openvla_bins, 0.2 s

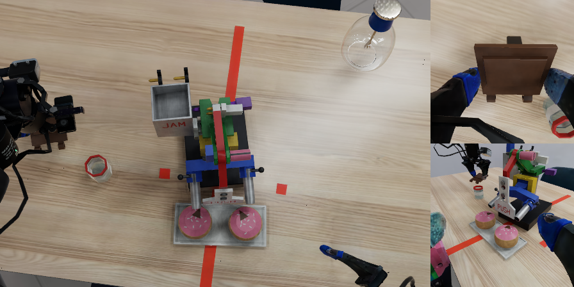R 125 187 714, -73 -65 20, 68 -69 24, 90. L -302 -29 898, -3 16 99, 98 -16 6, 63. Camera 895, 0 -32 -95

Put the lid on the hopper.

128 128 128 128 128 128 254 127 129 128 126 128 125 137
